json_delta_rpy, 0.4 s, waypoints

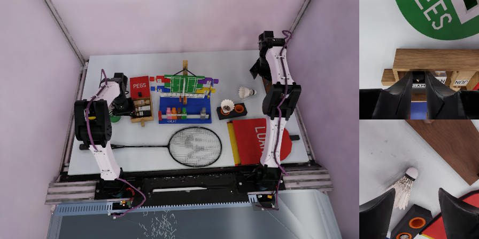R 482 -384 109, 17 -33 -93, -74 -66 10, 62. L 359 260 36, 1 4 -100, 99 12 2, 16. Camera -184 38 978, 47 -1 -88, -4 -100 -2

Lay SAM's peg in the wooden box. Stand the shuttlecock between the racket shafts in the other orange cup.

{"right": {"position": {"x": 0.8, "y": 7.0, "z": -11.1}, "rotation": {"roll": 2.5, "pitch": 7.3, "yaw": 25.1}}, "left": {"position": {"x": -0.4, "y": -1.3, "z": -0.8}, "rotation": {"roll": 0.0, "pitch": 0.1, "yaw": -0.3}, "grip": 0.00}}
